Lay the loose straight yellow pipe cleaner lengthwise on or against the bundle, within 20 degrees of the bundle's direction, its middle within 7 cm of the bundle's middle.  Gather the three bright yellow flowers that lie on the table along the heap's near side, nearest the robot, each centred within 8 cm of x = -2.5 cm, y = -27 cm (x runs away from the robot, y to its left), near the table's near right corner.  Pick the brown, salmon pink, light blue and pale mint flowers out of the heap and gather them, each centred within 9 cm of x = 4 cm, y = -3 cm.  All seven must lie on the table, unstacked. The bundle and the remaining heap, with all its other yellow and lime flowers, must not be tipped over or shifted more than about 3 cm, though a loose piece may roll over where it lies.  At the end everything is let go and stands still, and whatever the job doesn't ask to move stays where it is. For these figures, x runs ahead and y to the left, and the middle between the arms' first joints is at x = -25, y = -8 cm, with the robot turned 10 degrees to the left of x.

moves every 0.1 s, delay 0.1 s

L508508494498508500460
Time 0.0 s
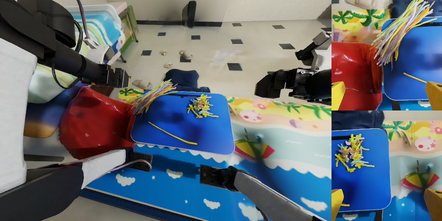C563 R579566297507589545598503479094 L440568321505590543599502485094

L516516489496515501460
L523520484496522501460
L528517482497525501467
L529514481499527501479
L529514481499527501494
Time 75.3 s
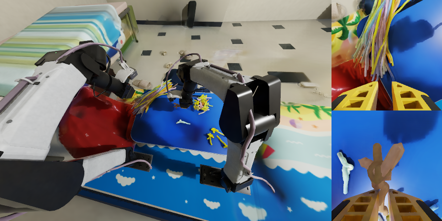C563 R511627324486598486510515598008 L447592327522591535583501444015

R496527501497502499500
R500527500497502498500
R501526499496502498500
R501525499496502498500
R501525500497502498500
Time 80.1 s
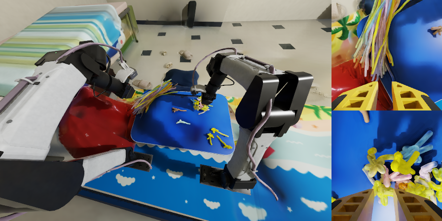C563 R543627328480596480523524594021 L447592327522591535583501444015

R501499498
R501497499
R501495499
R501495499
R501495499
R501495499
R501495499
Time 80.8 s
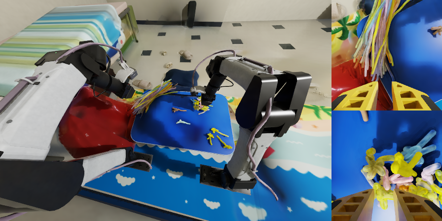C563 R543628328480596480522525594021 L447592327522591535583501444015

R501494500
R500494501
R500493501
R500495501
R500497500
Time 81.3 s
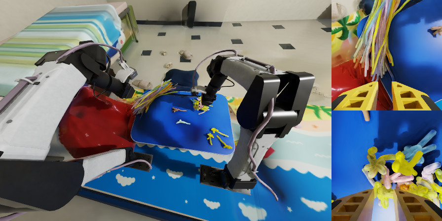C563 R543627328479596481522523595021 L447592327522591535583501444015

hold
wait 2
R500508500500500500495
R500513500500500500495
R500516499499500500495
R500514498
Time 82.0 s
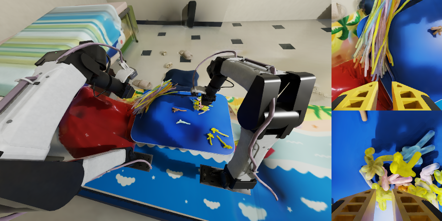C563 R543629328479596482522522595015 L447592327522591535583501444015

R499514498
R499514498
R499514498
R499515498
R499516497
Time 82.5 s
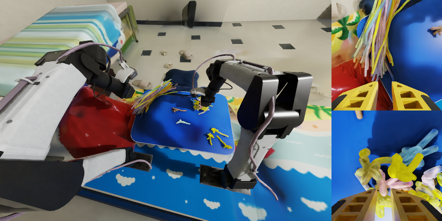C563 R543632328479596484522521595014 L447592327522591535583501444015

R499514497497500500500
R499512497497500500500
R499510498497500500500
R499510497497500500500
R499510497497500500500
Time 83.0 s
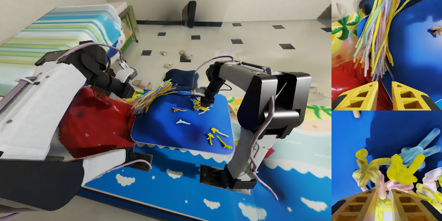C563 R543633328479596484522521595014 L447592327522591535583501444015

R499510497497500500500
R500509498497500500500
R500509498497500500500
R500507499
R500502500
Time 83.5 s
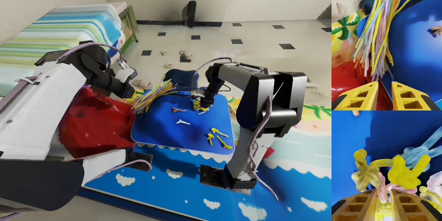C563 R543636327479596481522523595014 L447592327522591535583501444015

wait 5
R500499502
R500499502
R500499502
hold
R500499502500500500495
R500499502500500500495
R500499501500500500495
R500499500500500500495
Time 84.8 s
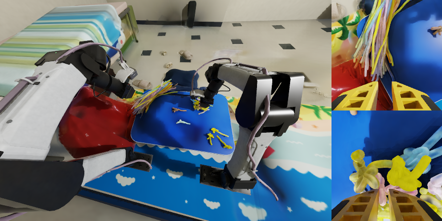C563 R543636328479596482522523595006 L447592327522591535583501444015

R500499500500500500495
R500500500500500499495
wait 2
R498488503502500500507
R495477507504499500500
R499478507504500500500
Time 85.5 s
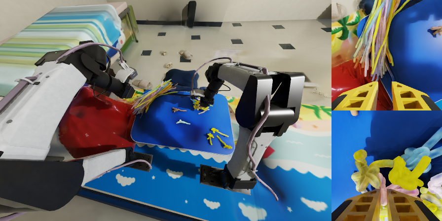C563 R543634328479596482522523595005 L447592327522591535583501444015

R504483504503502500500
R507481498501501500500
R509475496
R511468497502500500500
R512464496502500500500
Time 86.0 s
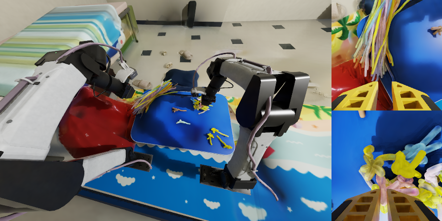C563 R545629327479595478523527594005 L447592327522591535583501444015

R508469499504499499500
R505477503506499499500
R503484502506499499500
R502486501505499499500
R502486500504499499500
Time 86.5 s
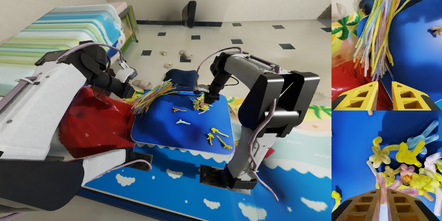C563 R546625327479595478523527594005 L447592327522591535583501444015

R503487500504499499500
R502489500504499499500
R502494499
R502499498
R501503498
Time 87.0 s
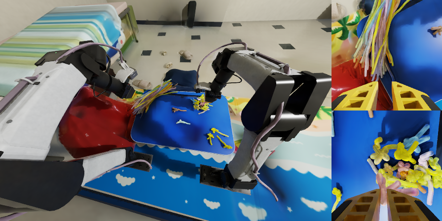C563 R547621327479596483522521595005 L447592327522591535583501444015

R501504498
R501504498
R500504498
R500503499
R500502499
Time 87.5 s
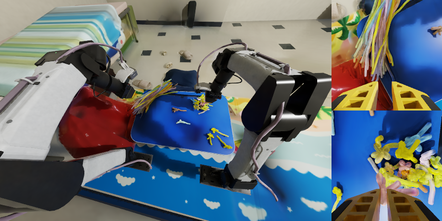C563 R547621327480596482522522595005 L447592327522591535583501444015

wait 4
R485501495499506500500
R471501490499511500500
R462498487499515501500
R453492487501517501500
R451490487501519502500
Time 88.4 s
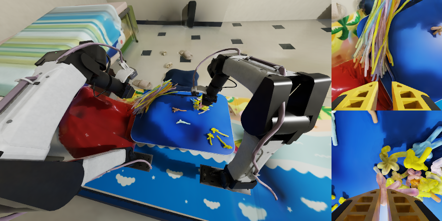C563 R539624323480596483532523592005 L447592327522591535583501444015

R453491486500520502500
R453493485499521502500
R452494485499522502500
R454494485499521502500
R454494484498522502500
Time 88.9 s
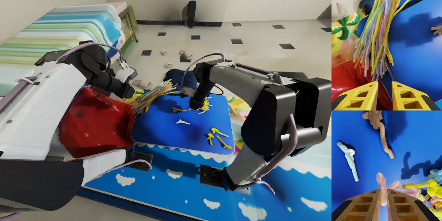C563 R523623318478597490550521584005 L447592327522591535583501444015

R454495484498522502500
R455496485499521502500
R459503485499521502500
R465509487498521502500
R472512488498519501500
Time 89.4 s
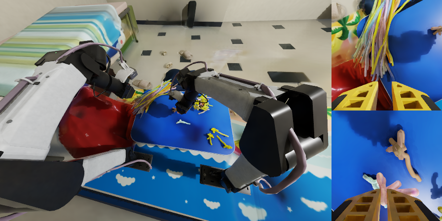C563 R507626313475597496567521571005 L447592327522591535583501444015

R477510490498516501500
R485510493498512500500
R492510496499509500500
R495510497500506500500
R496510496499503499500
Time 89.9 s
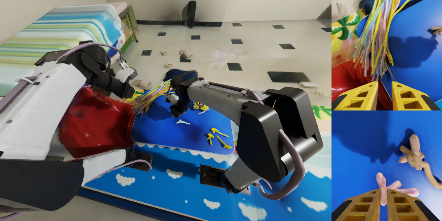C563 R502631311473596498577522560005 L447592327522591535583501444015

R495509497
R495509498500502500500
R495512497
R496513495
R495509496
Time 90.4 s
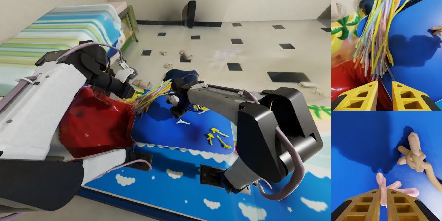C563 R502633311473596500578522559005 L447592327522591535583501444015

R495507496
R495506496
R495506497
R495506497
R496506497
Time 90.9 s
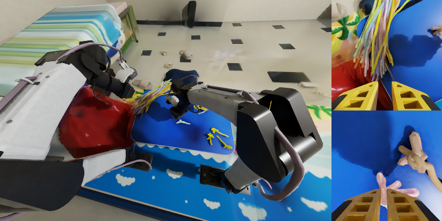C563 R502634311473596500578522559005 L447592327522591535583501444015

R498504498
R499502500
hold
hold
hold
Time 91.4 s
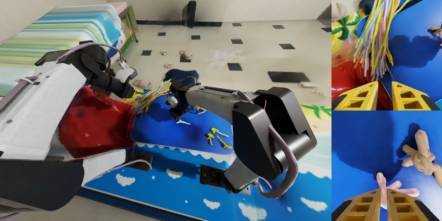C563 R501635310474596499578522558005 L447592327522591535583501444015

hold
hold
R500499501500500500528
R500499501500500500528
R500499501500500500514
hold
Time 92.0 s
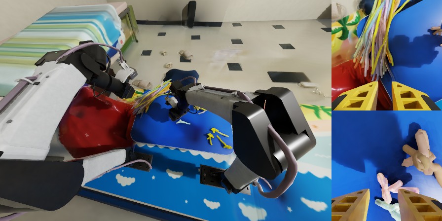C563 R501635310474597498578522558032 L447592327522591535583501444015

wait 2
R501484505501500499500
R503469510502500498500
R503457517505500499500
R503451522508500500500
R516464526506499495500
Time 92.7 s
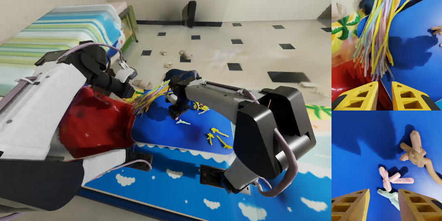C563 R502627312477597497579520558032 L447592327522591535583501444015

R527477531504498491500
R533490533502497489500
R536501534501497487500
R537502533501496486500
R536498534502496487500
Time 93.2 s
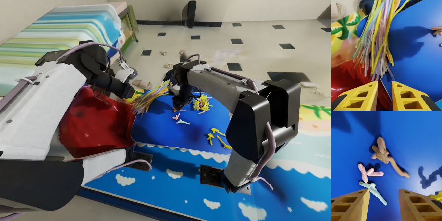C563 R512622322491599496580510559032 L447592327522591535583501444015

R537496536503496487500
R538495537503497487500
R539495538503497487500
R530496527503498490500
R529501526502498490500
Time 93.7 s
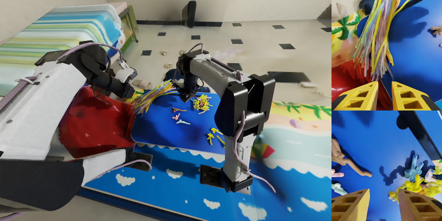C563 R523621335506600497579497561032 L447592327522591535583501444015

R529503524501498489500
R529505526501499489500
R529505521501499490500
R521507514502499494500
R514508508502499496500
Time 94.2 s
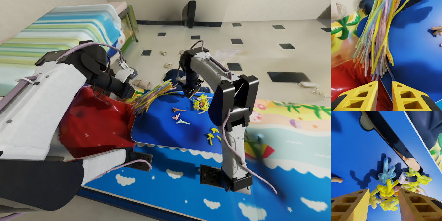C563 R531624342517598497577489562032 L447592327522591535583501444015

R510510504
R510513499
R509513497
R509512497
R509511497
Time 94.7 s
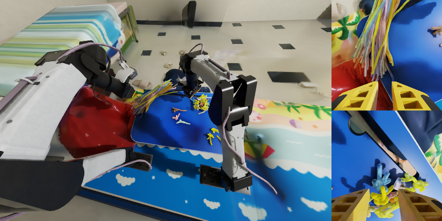C563 R531628344518598499577487563032 L447592327522591535583501444015

R508511498
R508508498
R508504498
R508503498
R508503498
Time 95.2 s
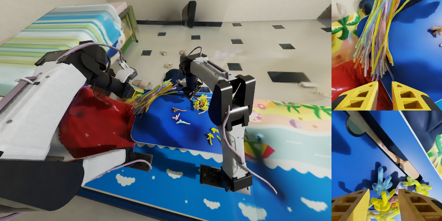C563 R531630344518598499577487563032 L447592327522591535583501444015

R508503498
R508503498
R508502499
R506500500
R503499500
hold
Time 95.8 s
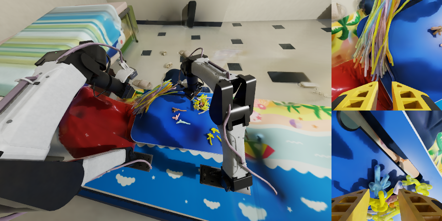C563 R533631343519598497577487563032 L447592327522591535583501444015

hold
R499498500
R499498500
R499498500
R499498500
R499498500
R499498500
R499498501
R499497501
R499505501
R499510502
R500514500499501500500
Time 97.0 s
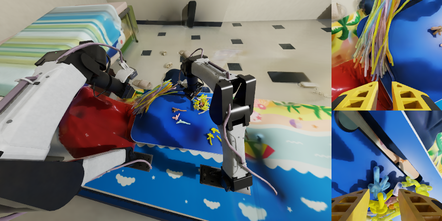C563 R533632344519598498577486563032 L447592327522591535583501444015

R500514499
R500515499
R500517498
R500517498
R500519498497501499500
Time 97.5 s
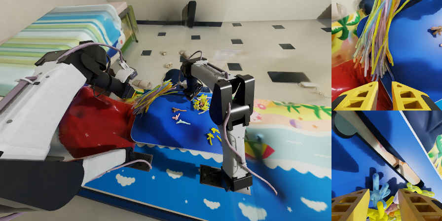C563 R533634345519598500577486562032 L447592327522591535583501444015

R500520497497501499500
R501520496496501499500
R501518495496501499500
R501516496496501499500
R501516496496501499500
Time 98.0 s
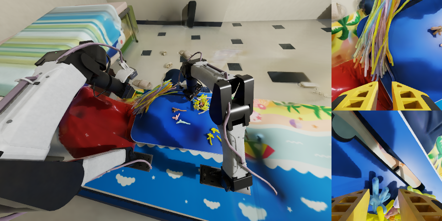C563 R533636345518598500577485562032 L447592327522591535583501444015

R501515496496501499500
R501515496496501499500
R501513497497501499500
R500507498
hold
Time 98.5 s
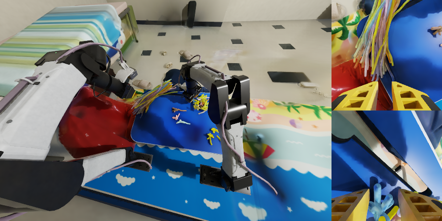C563 R533639344519598497577487562032 L447592327522591535583501444015

hold
hold
R500500500500500500495
R500500500500500500495
R500500500500500500494
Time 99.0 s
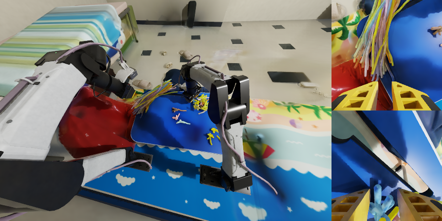C563 R533639344519598497577487562028 L447592327522591535583501444015

R501500500500500500494
R501500500500500500494
R500500500500500500494
R500500500500500500494
R500500500500500500494
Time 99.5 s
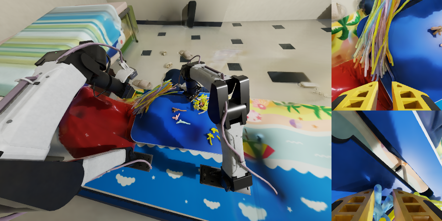C563 R533639344519598497577487562017 L447592327522591535583501444015

R500500500500500500494
R500500500500500500495
R500500500500500500495
R502496506500501500507
R504492511501501500500
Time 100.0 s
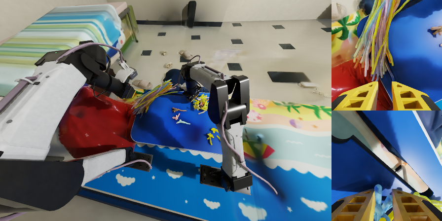C563 R533639344520598497577487562017 L447592327522591535583501444015

R503492517
R503492520504501501500
R503492518503501501500
R502493516
R500491517
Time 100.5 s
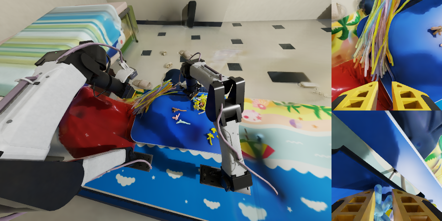C563 R534639348520598496578487561017 L447592327522591535583501444015

R499489517
R499477515503499501500
R499466511503499501500
R499463509505498502500
R499465507507498502500
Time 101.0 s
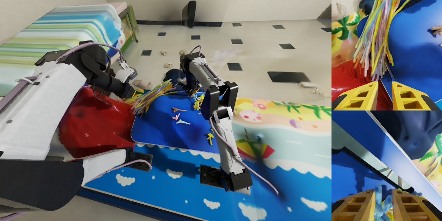C563 R533631351520598496578487561017 L447592327522591535583501444015

R500477503505498502500
R500479503504499501500
R500479502504499501500
R500478505506499502500
R500482505505499502500
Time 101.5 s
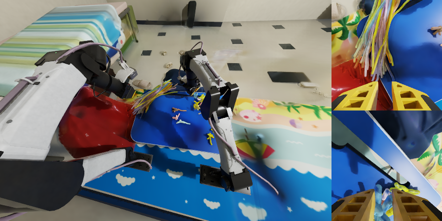C563 R533630351520598495578487561017 L447592327522591535583501444015

R500481503504499501500
R500480504505499501500
R499482505505499502500
R500487503504499501500
R500496502
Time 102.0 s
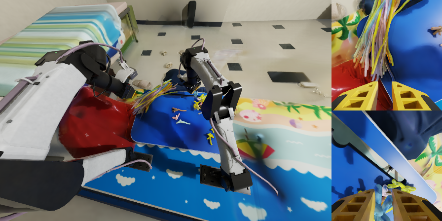C563 R533624352519598500577485561017 L447592327522591535583501444015

R501504499
R501509497497500499500
R501509497497500499500
R501508498
R501508498
R501508499
R501508499
R501507498
R500507499
R500505499
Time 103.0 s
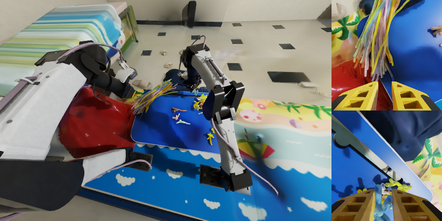C563 R533624352518598501577485562017 L447592327522591535583501444015

R500503500
hold
hold
R500497502
R500496502
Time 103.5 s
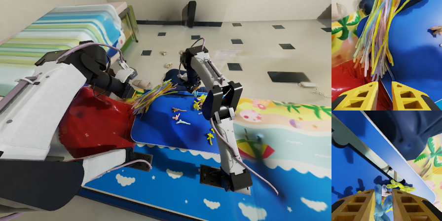C563 R533626352519598499577486562017 L447592327522591535583501444015

R499496502
R499496502
R499497502
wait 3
R494499486
R489499472
R488493462
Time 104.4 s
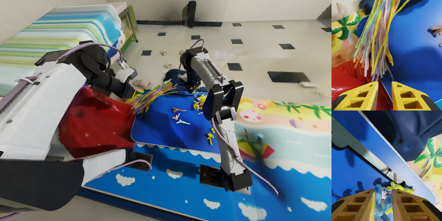C563 R534630349520598497577486562017 L447592327522591535583501444015

R480482460
R477480460504500502500
R479485461503501501500
R480490460502502501500
R480493458502502501500
